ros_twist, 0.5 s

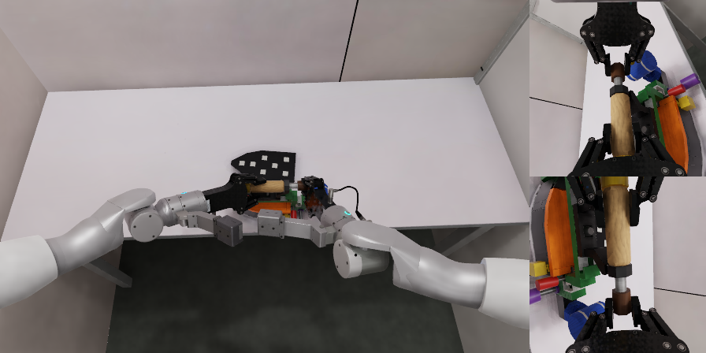R 503 -91 146, 77 26 -59, 60 1 80, 21. L 501 9 146, 41 -86 -32, -63 -1 -78, 25. Camera 147 -7 867, 47 1 -88, 0 -100 -1

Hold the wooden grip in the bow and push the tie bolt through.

right_twist: {linear: {x: 0.001, y: 0.002, z: 0.000}, angular: {x: 0.00, y: -0.06, z: 0.01}}
right_gripper: {position: 0.000}
left_twist: {linear: {x: -0.004, y: -0.002, z: -0.002}, angular: {x: 0.00, y: 0.00, z: -0.01}}
left_gripper: {position: 0.000}
